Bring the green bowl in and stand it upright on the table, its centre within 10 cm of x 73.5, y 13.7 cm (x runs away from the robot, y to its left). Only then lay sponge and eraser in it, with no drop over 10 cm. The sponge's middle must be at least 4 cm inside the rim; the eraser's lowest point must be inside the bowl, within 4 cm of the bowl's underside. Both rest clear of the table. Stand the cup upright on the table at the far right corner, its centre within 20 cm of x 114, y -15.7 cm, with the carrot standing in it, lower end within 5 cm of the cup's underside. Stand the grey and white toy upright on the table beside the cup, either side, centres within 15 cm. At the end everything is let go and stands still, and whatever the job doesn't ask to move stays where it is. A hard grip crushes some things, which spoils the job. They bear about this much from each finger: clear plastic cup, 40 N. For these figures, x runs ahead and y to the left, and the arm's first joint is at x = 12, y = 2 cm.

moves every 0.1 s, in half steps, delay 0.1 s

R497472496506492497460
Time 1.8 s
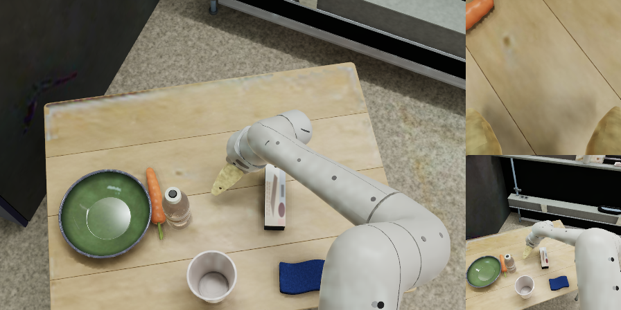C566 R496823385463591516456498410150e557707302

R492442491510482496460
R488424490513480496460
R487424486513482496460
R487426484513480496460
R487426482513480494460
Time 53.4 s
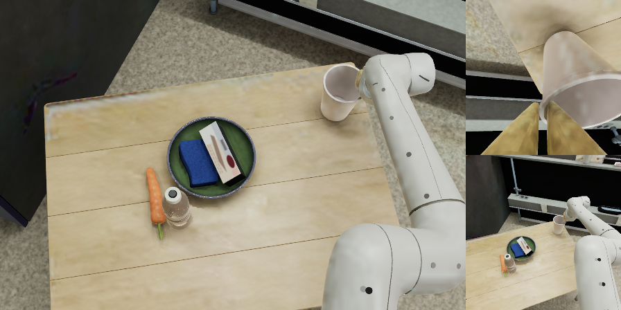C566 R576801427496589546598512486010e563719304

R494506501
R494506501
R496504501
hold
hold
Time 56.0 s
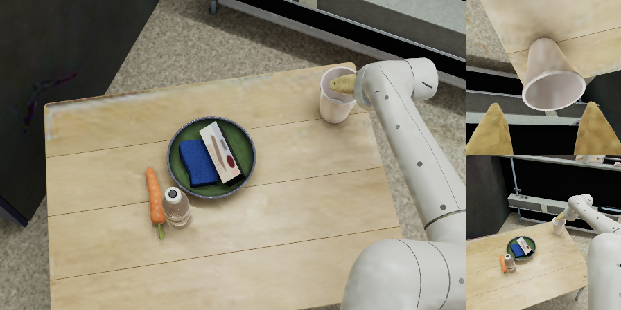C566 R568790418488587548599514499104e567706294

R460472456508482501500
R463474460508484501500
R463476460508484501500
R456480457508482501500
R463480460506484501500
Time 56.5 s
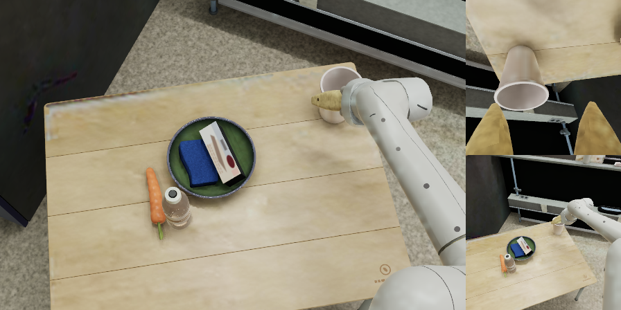C566 R556786408478584550597515516104e572697283

R463482460508484501500
R454486455508482501500
R463488460506484499500
R465488463508484499500
R457490461508482501500
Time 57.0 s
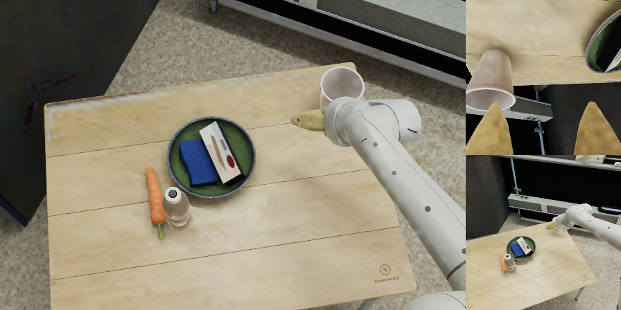C566 R544783397470581551593515532104e575692274

R454492455506482501500
R454492453509482503500
R454492455509482503500
R456494455506482501500
R452496455506482501500
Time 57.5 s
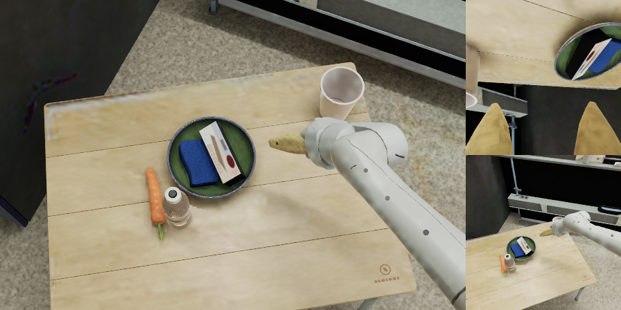C566 R530783386459577550586513549104e578690267

R450496456508482501500
R452498455508482501500
R452498455508482501500
R452500455507482503500
R452500455506482501500
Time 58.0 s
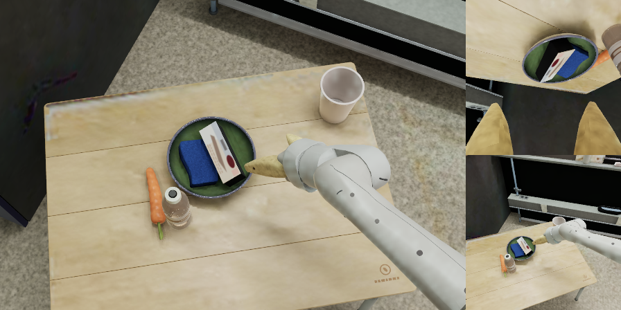C566 R516783374450573547576511565104e580689261

R452504455506482501500
R450504456508480501500
R450504458509482503500
R448508458507482503500
R448510458506480501500
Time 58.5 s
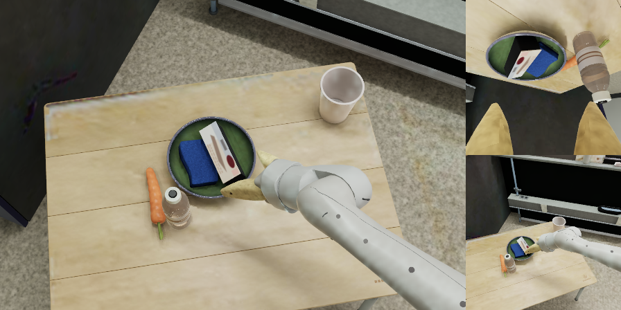C566 R502783363441569542563507577104e582691258

R447510460506480501500
R447510460506482501500
R450510466507484503500
R466508477504488501500
R473510484504492501500
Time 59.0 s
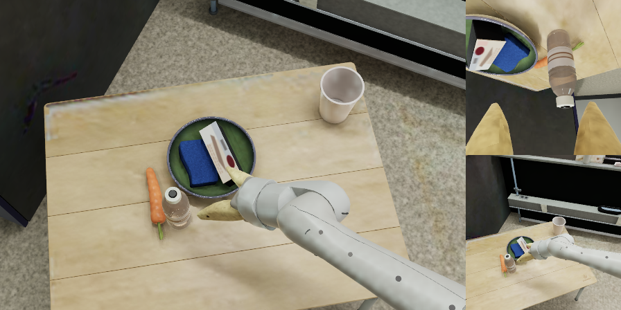C566 R489785353434566535550503587104e582693259

R471510487504490499500
R471510485502490500500
R474506488502492500500
R478506491502494502500
R485504494
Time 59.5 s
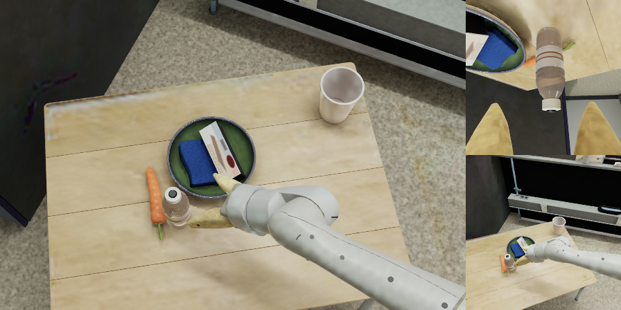C566 R483787350431565532544501590104e582695261

R489506496502496500500
R488506498
R484508499502494500500
R484508499
R486508500
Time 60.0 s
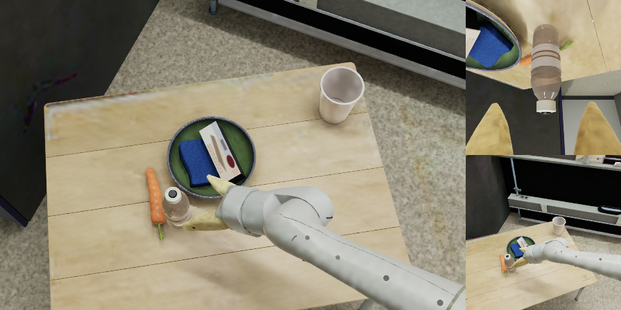C566 R481788350430564531541500591104e582697263

R490504500
R496504499
hold
hold
R477520510
R458538517
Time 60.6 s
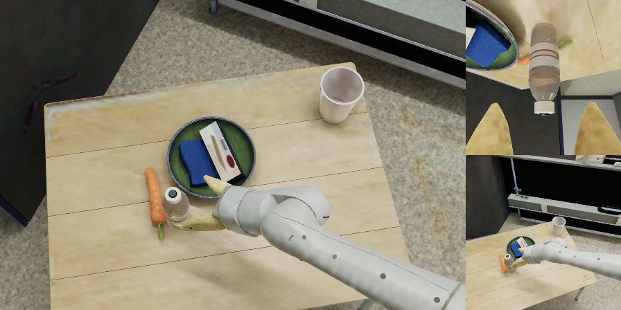C566 R479789350430564531541500591104e581697265

R449540513
R464524504
R470520505
R475522508
R473522507
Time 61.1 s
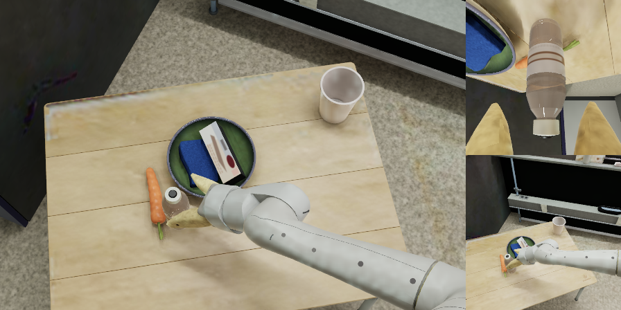C566 R472796353430564531541500591104e576699274

R476516504
R480514503
R484512503
R486510502
R488510502
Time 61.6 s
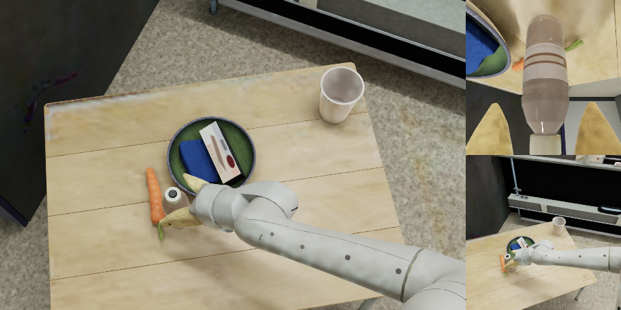C566 R467800355430564531540500591104e573699280

R489510504
R489508504
R490504502
R494502501
hold
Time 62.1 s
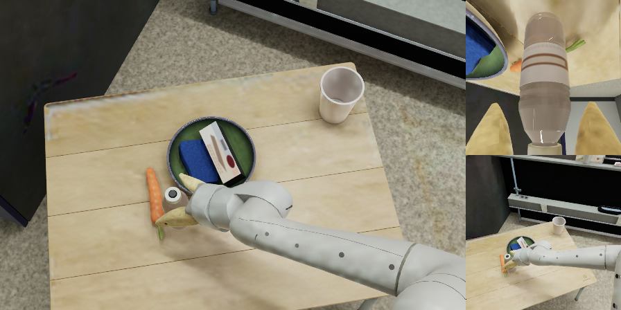C566 R465802356430564531540500592104e571700282

hold
hold
R500500500500498500460
R500500500500498500460
R500500500500500502460
R502500500500500500460
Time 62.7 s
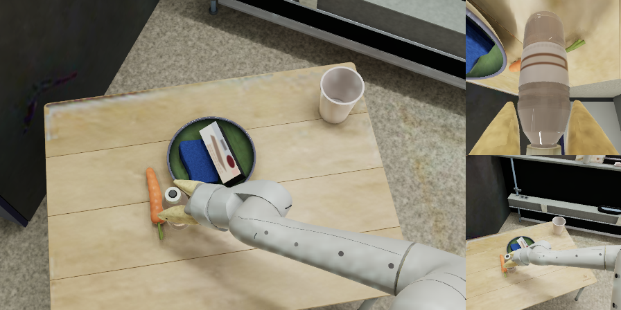C566 R465802356430564530539500592066e571701283

R502500500500500500460
R500500500500500500460
R500500500500500500460
R500498500500500500460
R500468500500502500490
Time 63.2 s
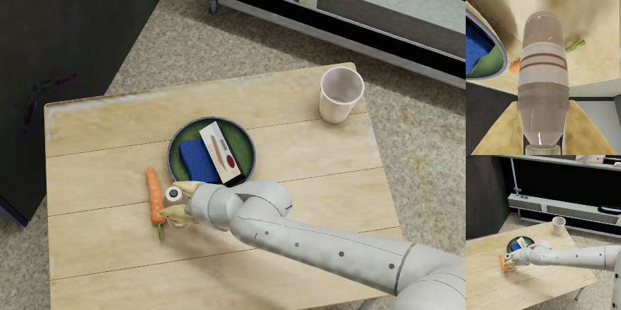C566 R465802356430564530540500592059e571700282

R502438502500504500490
R510412510502510500490
R515404520502514500490
R510436512504508499490
R505474507
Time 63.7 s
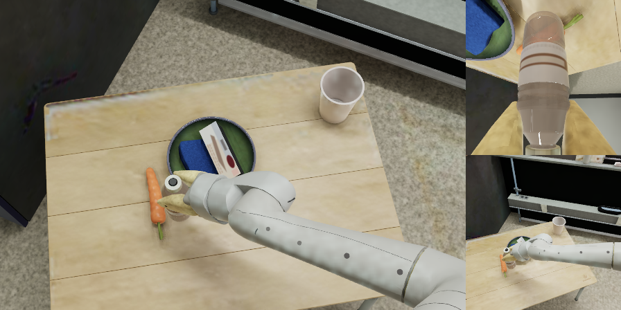C566 R466786357432564534545501589059e571691275

hold
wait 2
R513464516500504500490
R525430528500510500490
R538420546502514500490
R547428553502514500490
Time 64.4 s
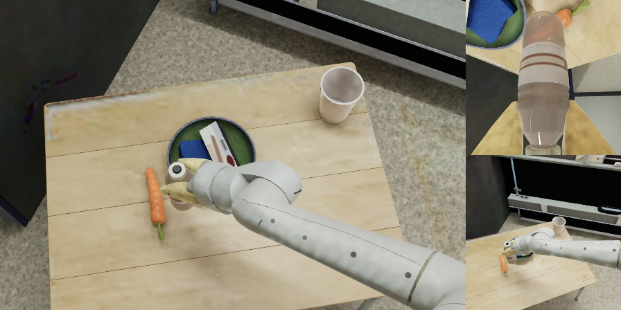C566 R470776361433564538550500587059e571688271

R547446553500512500490
R547462553500512500490
R538476544500510502490
R538486542500508502490
R542494546498510500490
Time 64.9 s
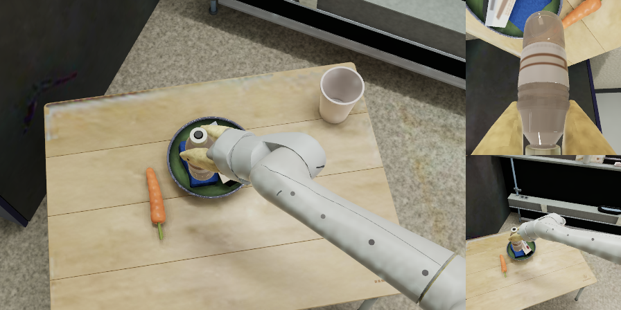C566 R481765374437564545558499582059e572686267

R547500551498510500490
R541502552498510500490
R541510552498510500490
R539512550500508500490
R539518550500508502490
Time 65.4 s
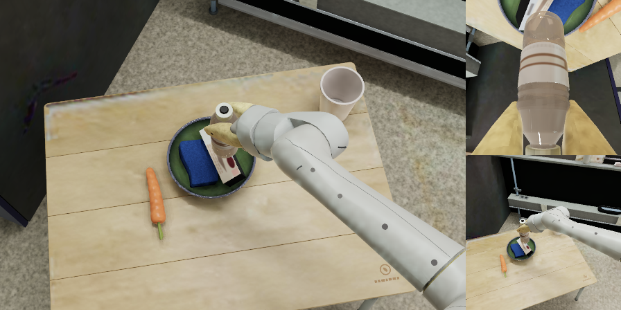C566 R493764387442564550565499576059e573690271

R539520550498508502490
R539526548498508500490
R537526549498510500490
R537530549498510500490
R537532549500508500490
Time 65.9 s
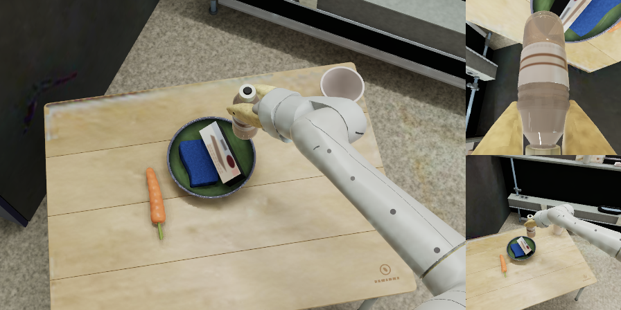C566 R505768400446564555571500570059e574696276

R534536547500508500490
R534536547498508500490
R534536547498508500490
R534540545498508500490
R532544543498508500490
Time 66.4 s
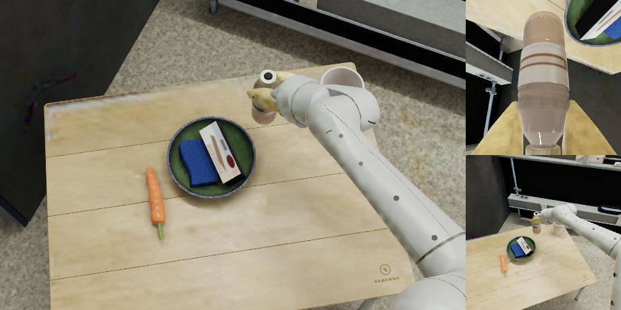C566 R516775412451564559577499564059e574703283

R532544543498508500490
R530546544498508500490
R529548542498510500490
R527552540498510500490
R525550538500508500490
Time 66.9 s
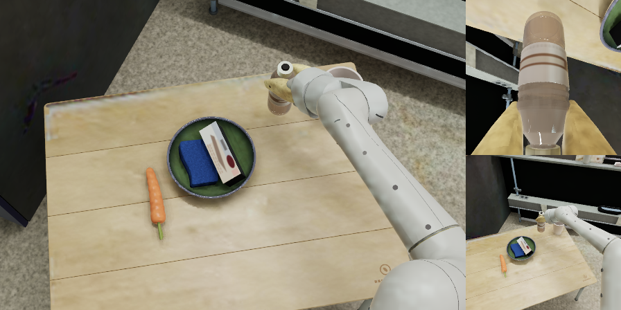C566 R526785423456564563582500557059e572711289

R512536524
R507536515498502500490
R507534515498504500490
R506536513498504500490
R502524510
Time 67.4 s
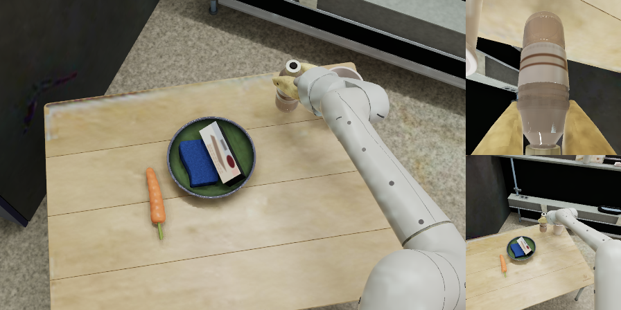C566 R531793429459564565585500553059e571717294

R499522504
R496522503500502500490
R496522501
R494520499
R496518501
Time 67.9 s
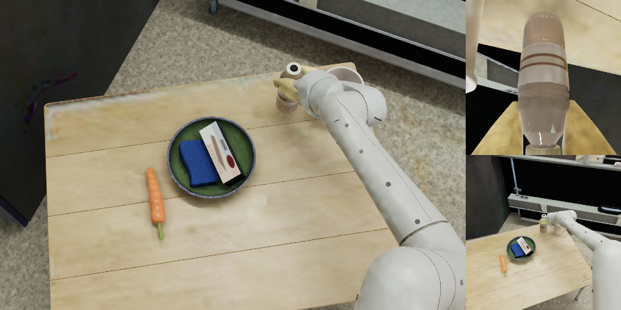C566 R531797430460564566586500552059e571720295

R496518501
R496518503
R496514503
R496510501
R496506501
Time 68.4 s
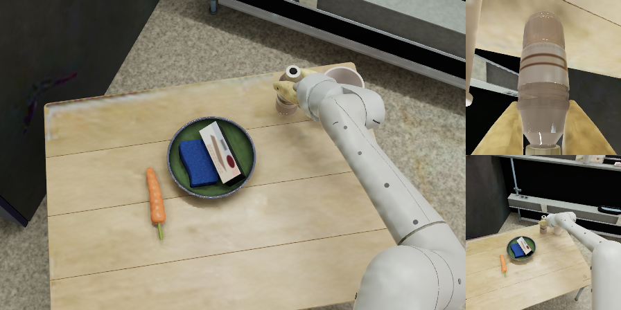C566 R531800430460564566586500552059e571721296

R496504501
R496504501
R496504501
hold
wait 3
R500500500500502500530
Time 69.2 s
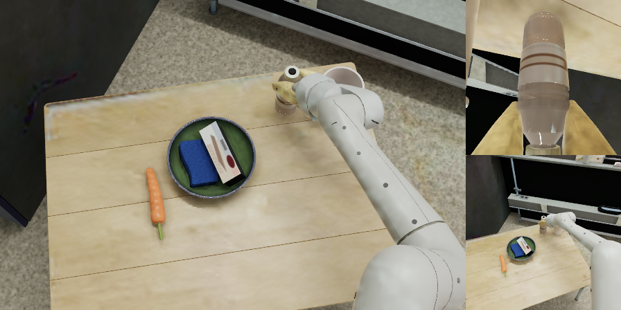C566 R531801430460564565585500552059e571722296

R500500500500502500530
R500498498500500500524
R500496500500500500506
hold
hold
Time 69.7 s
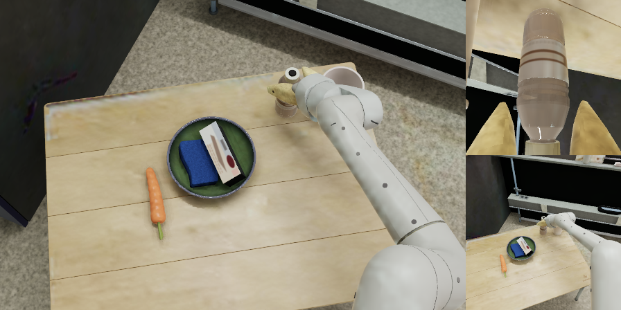C566 R531801430461564566586500551087e571721295

hold
R514478477
R528456453
R545438444
R550436445
R533460468
R518484489
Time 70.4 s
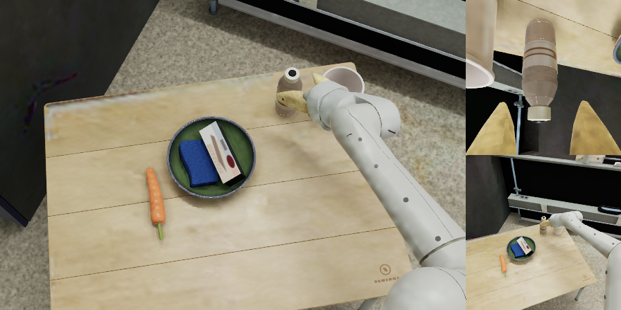C566 R536791420460564565586500552087e577713286

R504498497
hold
hold
hold
R484498476500502500487
R462496454498506498487
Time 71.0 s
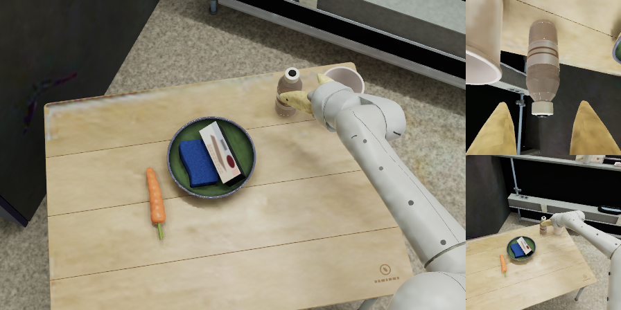C566 R537790418461564566586501551085e577710284

R466492457497504496493
R461490464497502496500
R449498460497504496500
R447498462
R443498465497500496500
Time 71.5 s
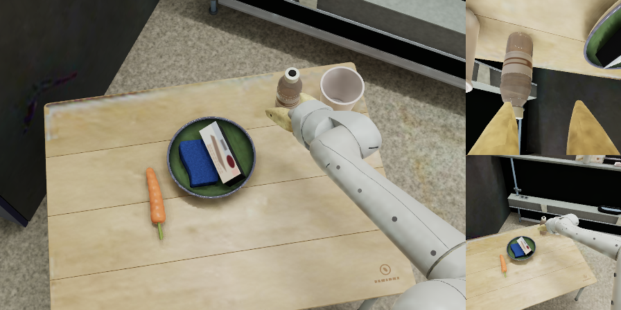C566 R527790407465567566589501546076e575699280

R441502461495504497500
R450500470
R451502472497500496500
R446508467496504499500
R434508460496502499500
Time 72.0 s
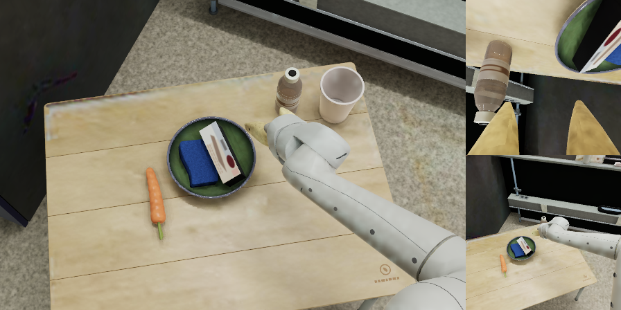C566 R515791398469570565591502542076e570692280

R437508462497502496500
R439510464497502496500
R437512462496502499500
R439512462496504499500
R437512462495502497500
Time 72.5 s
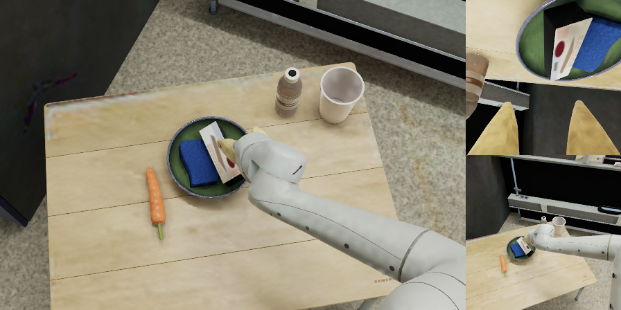C566 R501794389473573563593502537076e566691281

R435514462495502497500
R435516462498502498500
R435518462498502498500
R439522462495502497500
R434524460494502499500
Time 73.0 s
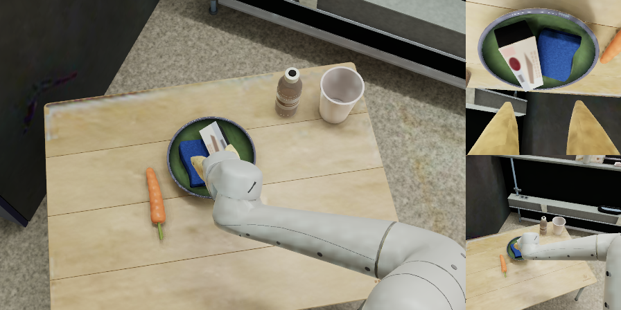C566 R487797379478575562595501533076e561691285

R434524460496502499500
R437526462495502497500
R435528462496502499500
R433530461496502499500
R436532460493502497500
